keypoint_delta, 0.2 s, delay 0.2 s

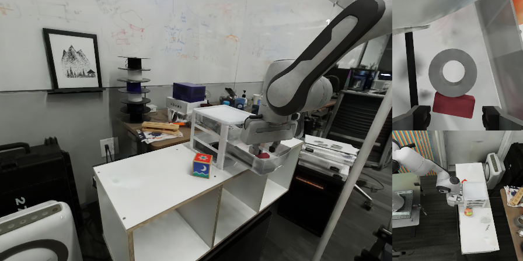R 255 281 574, 1 100 -2, 92 0 38, 50. Camera 668, 3 37 93, 100 -7 0

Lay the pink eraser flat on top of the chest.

R500501499493499500500501505
